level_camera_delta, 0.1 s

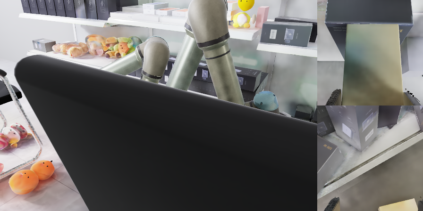R 503 655 883, 42 88 23, 45 2 -89, 84. L 78 702 1386, 52 39 76, -83 0 56, 69. Camera 1012, 0 45 89, 100 0 0

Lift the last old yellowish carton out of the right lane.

R507531493500529511501 L493484490500500500504
